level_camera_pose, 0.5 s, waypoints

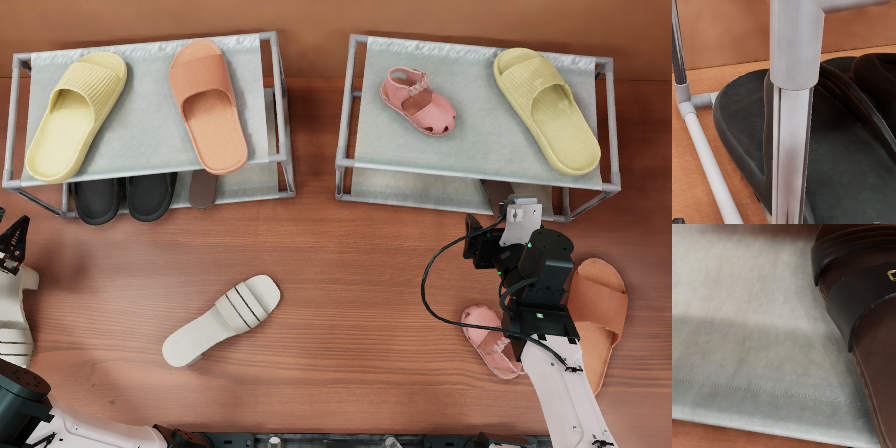R 272 821 245, -9 56 82, 100 8 5, 78. L -577 830 253, 32 15 94, 95 0 -32, 46. Camera 969, 0 96 28, 100 0 0
R568705311491556582600508505078 L356708313532515594595500468046

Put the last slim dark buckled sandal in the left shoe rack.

R577713307491554584600503508079 L356708313533514593594500466045
